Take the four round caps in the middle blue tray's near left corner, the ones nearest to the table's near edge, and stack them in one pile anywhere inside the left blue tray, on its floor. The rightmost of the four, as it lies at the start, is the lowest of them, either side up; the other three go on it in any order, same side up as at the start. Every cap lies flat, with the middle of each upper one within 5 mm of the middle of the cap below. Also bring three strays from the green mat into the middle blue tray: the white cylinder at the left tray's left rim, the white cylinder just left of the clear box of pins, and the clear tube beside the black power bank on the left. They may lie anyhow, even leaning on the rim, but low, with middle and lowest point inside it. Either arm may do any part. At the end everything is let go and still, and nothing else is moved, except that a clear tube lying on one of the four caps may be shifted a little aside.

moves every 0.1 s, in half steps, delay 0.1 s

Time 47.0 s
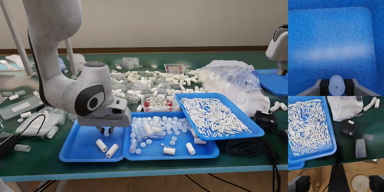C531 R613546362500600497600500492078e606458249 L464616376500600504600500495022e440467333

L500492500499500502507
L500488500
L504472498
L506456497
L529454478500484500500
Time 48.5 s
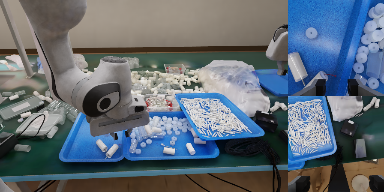C531 R613546362500600497600500492078e606458249 L482607360500600502594500533029e442461317

L554512483501462503500
L553514485501466503500
L547516490502470504500
L540520495502474504500
L535522500504478505500
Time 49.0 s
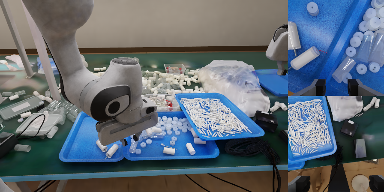C531 R613546362500600497600500492078e606458249 L491606353501600501586499551029e444461313

L530524504504482505500
L523524509504486505500
L522524510504488505500
L522522510504486505500
L524522510502486504500
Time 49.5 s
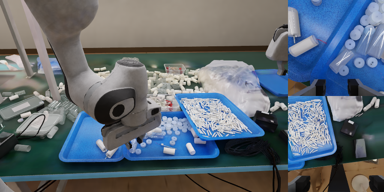C531 R613546362500600497600500492078e606458249 L494606351500600501582499558029e446462311

L526522506502486504500
L523522509504490505500
L519522511504492505500
L515524514504494505500
L513522517504496505500
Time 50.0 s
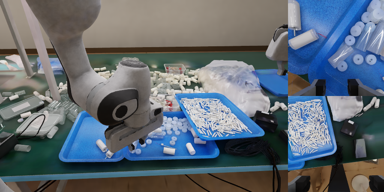C531 R613546362500600497600500492078e606458249 L496606349500600501579499561029e447462310

L512522519504496505500
L512522519504496505500
L510522515502496504500
L506518510
L501514505
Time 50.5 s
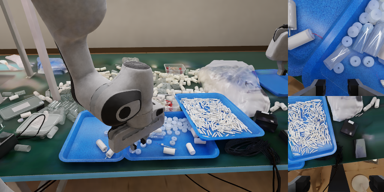C531 R613546362500600497600500492078e606458249 L497608351499600502578499563029e449464310

L499506502
hold
L499494497
L499492497
L499492497
L499492497
L499492497
L499492497
L499492497
L498492496
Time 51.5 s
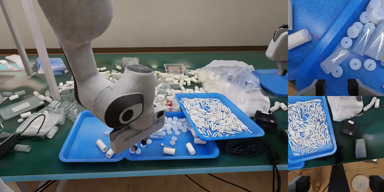C531 R613546362500600497600500492078e606458249 L498610352498600502577500563029e452465311

L498494496
L496496495
L493500496
L493500496
L495502497
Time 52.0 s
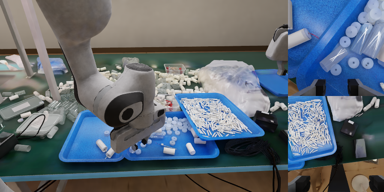C531 R613546362500600497600500492078e606458249 L498609352499600502577499563029e451465310

hold
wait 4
L501510503502500501500
L501518503503500502500
L501528503
L500536504
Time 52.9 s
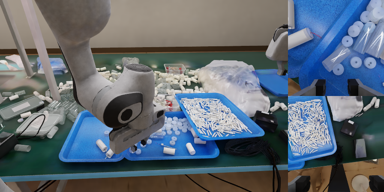C531 R613546362500600497600500492078e606458249 L497609351499600502577500563029e451465310

L501542505
L499544509
L500546512
L502544513
L504542514
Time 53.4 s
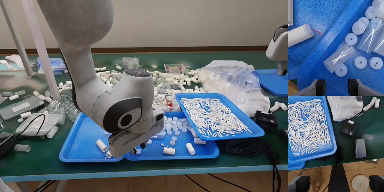C531 R613546362500600497600500492078e606458249 L497612350499600502577500564029e453466311

L505540515
L508534514
L510530515
L511528513
L511526513
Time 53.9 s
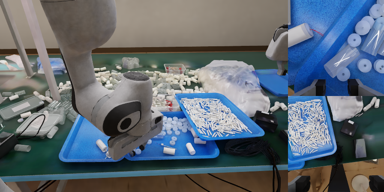C531 R613546362500600497600500492078e606458249 L496615350499600502577500564029e455468313

L511526513
L511526513
L509524512
L507520508
L504514505
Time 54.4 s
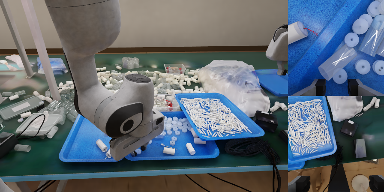C531 R613546362500600497600500492078e606458249 L497617351498600503577500563029e457469313

L502504501
hold
L498494499
L498494499
L498494499
L498494499
L498494499
L498494499
L498494499
L497494498
L498494496
L498494496498500499495
L498494496498500499495
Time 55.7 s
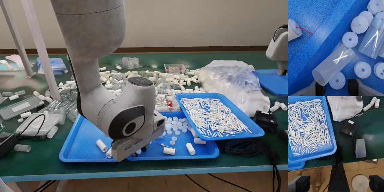C531 R613546362500600497600500492078e606458249 L498619352497600504577500563030e459471314

L498494496498500499495
L495496497499500502495
L496498495499500502495
L496500495499500502495
L496500495499500502495
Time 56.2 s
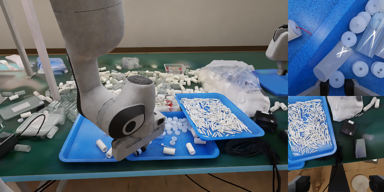C531 R613546362500600497600500492078e606458249 L498618352498600503577499563020e458470314

L495500497499500502495
L495502497499500502509
L495502497
L495502497
L495502497
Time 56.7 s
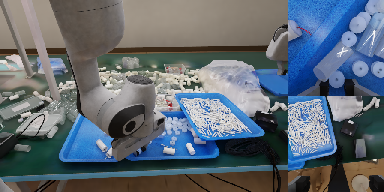C531 R613546362500600497600500492078e606458249 L498618352498600503577499563020e458470314

L495502497
L495502497
L495502497
L495502497
L495502497
L495502497
L494502499
L495502501
L495502501
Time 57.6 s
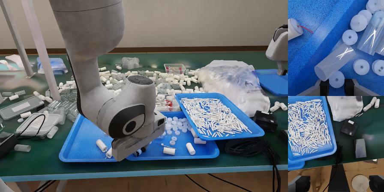C531 R613546362500600497600500492078e606458249 L498618352498600503578500563020e458470313

L495502501
L501484498
L506466494
L497438501
L491416508
L467428529
L446450545
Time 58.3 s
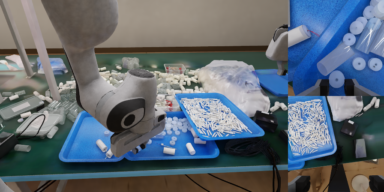C531 R613546362500600497600500492078e606458249 L497611351496600502578502563020e454466310

L429474558
L439492550
L430506565
L428514576506502501500
L428516588507502500500
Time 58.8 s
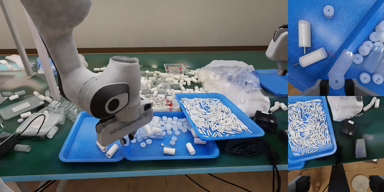C531 R613546362500600497600500492078e606458249 L486606355498600499576502564021e444461312

L446516582509502501500
L448518585510502499500
L462516577511502497500
L471516573511504497500
L485514561511504497500
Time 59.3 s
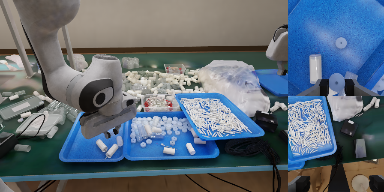C531 R613546362500600497600500492078e606458249 L471608364496600498576504565021e440461317

L493518556511502497500
L498520552511502497500
L500522551509502496500
L501524549509502496500
L504522549509502496500
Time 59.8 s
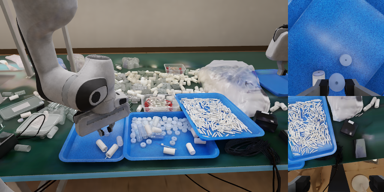C531 R613546362500600497600500492078e606458249 L465609368496600499577504564021e440461320

L511518545511502497500
L517520542511502497500
L521524540511500497500
L521528540509500496500
L521528540509500496500
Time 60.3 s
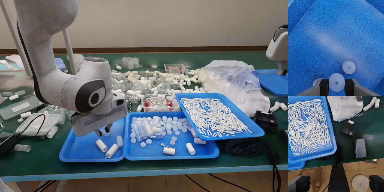C531 R613546362500600497600500492078e606458249 L463611369496600499577504564021e440462323

L522524543508502498500
L524518542508502498500
L528514544509502496500
L530512543509502496500
L530512543509500496500
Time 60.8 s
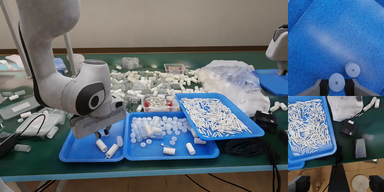C531 R613546362500600497600500492078e606458249 L462613369496600499577504564021e442464325

L526512538508500498500
L518512529
L511510518
L503504506
hold
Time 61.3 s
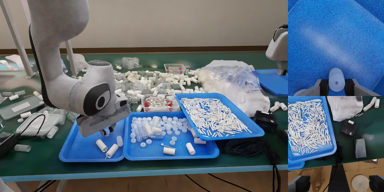C531 R613546362500600497600500492078e606458249 L466615375497600503577500564021e445466327

L499494497
L499492497
L499492497
L499492497
L499492497
L499492497
L499492497
L499492497
L495492497
L492494498
L490496497
L489498496
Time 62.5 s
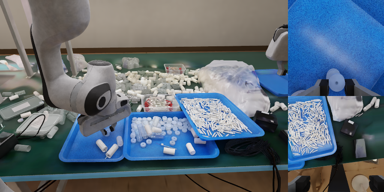C531 R613546362500600497600500492078e606458249 L466615375498600503577500564021e445466327

L491498495
L491498495
L494498494
L494498494
L494498494
L495498497
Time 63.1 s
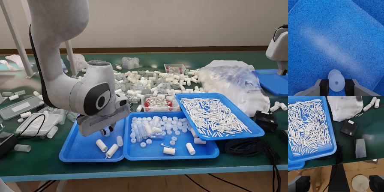C531 R613546362500600497600500492078e606458249 L466615375497600503577500564021e445466327

hold
hold
hold
hold
hold
L502500501500500500514
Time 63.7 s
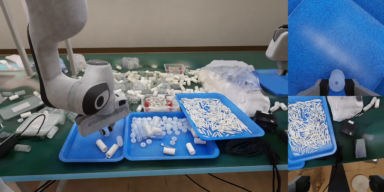C531 R613546362500600497600500492078e606458249 L465614375498600503577500564021e444466327

L500498500500500500511
L502494501500500500507
L502488501
L509478496500502500500
L519470488499504502500
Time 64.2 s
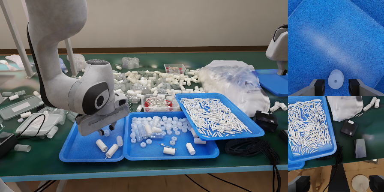C531 R613546362500600497600500492078e606458249 L465614375498600503577500564032e444466327

L545466471499514502500
L567466456499522502500
L562474457499518502500
L567480456498520503500
L567484456500522504500
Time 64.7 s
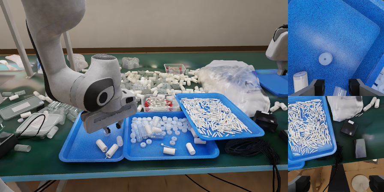C531 R613546362500600497600500492078e606458249 L474608371499600504583498556032e443463320

L573486457500524504500
L583484456500526504500
L591484456500526504500
L589484462501524505500
L586488464501524505500
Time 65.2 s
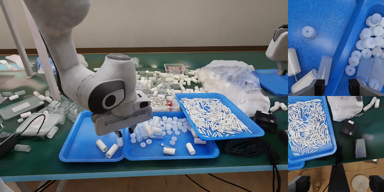C531 R613546362500600497600500492078e606458249 L487605362500600504591498542032e443462315

L578492469501522505500
L569496473501518505500
L552502482501512505500
L543512486501510505500
L535522488501510505500
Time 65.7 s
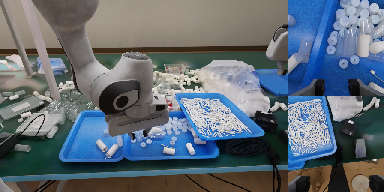C531 R613546362500600497600500492078e606458249 L498603356501600504595498530032e445462312

L534528490503510506500
L532532493503510506500
L530534496503510506500
L525538501503510506500
L520540505503510506500
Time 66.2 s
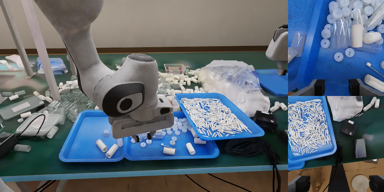C531 R613546362500600497600500492078e606458249 L502603354501600503596498526032e446462311

L517542507503510506500
L516540509504508505500
L516536509504506505500
L516530509503504502500
L516526509
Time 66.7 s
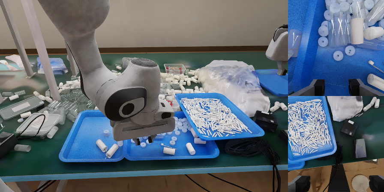C531 R613546362500600497600500492078e606458249 L502606353500600504597499523032e449464312

L516524512
L515522511
L513522510
L510518506
L505512503
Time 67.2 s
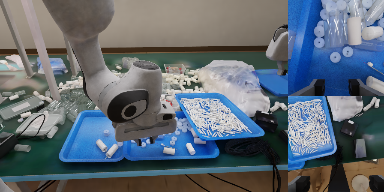C531 R613546362500600497600500492078e606458249 L503608354500600504597499522032e451465313

L502504501
hold
L498492499
L498492499
L499492497
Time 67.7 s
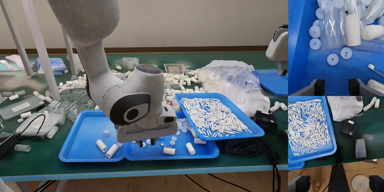C531 R613546362500600497600500492078e606458249 L504610355499600505598500521032e454467313

L498492496
L498492496
L498492496
L498492496
L498492496
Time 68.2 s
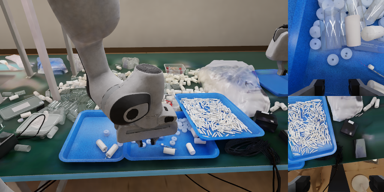C531 R613546362500600497600500492078e606458249 L504610355499600505598500522032e454467313

L496494495
L496496495
L494500494
L493500496
L495500497
